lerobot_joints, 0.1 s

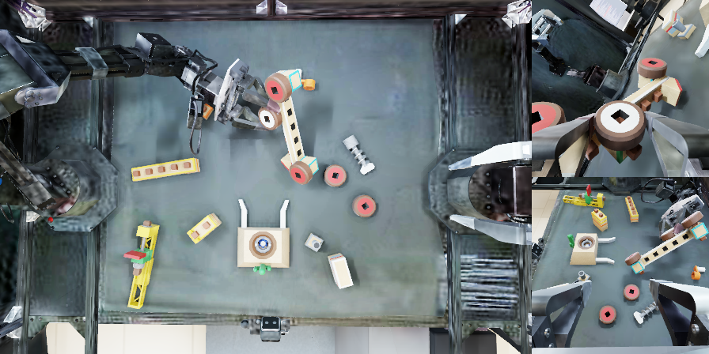R joints -1 -61 40 0 58 0, -3 -258 314, 0 79 -61, 100 1 1, 60. L joints 44 31 23 81 -79 22, 147 6 115, -54 -84 -7, -42 34 -84, 47. Camera -1 1 700, 4 2 -100, 1 -100 -2
{"right_j1.pos": -0.6, "right_j2.pos": -61.5, "right_j3.pos": 40.2, "right_j4.pos": 0.2, "right_j5.pos": 57.9, "right_j6.pos": -0.4, "right_grip.pos": 99, "left_j1.pos": 44.0, "left_j2.pos": 31.0, "left_j3.pos": 23.0, "left_j4.pos": 80.6, "left_j5.pos": -78.6, "left_j6.pos": 22.3, "left_grip.pos": 77}

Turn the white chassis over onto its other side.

{"right_j1.pos": -0.1, "right_j2.pos": -60.5, "right_j3.pos": 40.5, "right_j4.pos": -0.2, "right_j5.pos": 57.7, "right_j6.pos": 0.3, "right_grip.pos": 100, "left_j1.pos": 43.4, "left_j2.pos": 28.3, "left_j3.pos": 21.4, "left_j4.pos": 80.9, "left_j5.pos": -79.6, "left_j6.pos": 32.8, "left_grip.pos": 2}
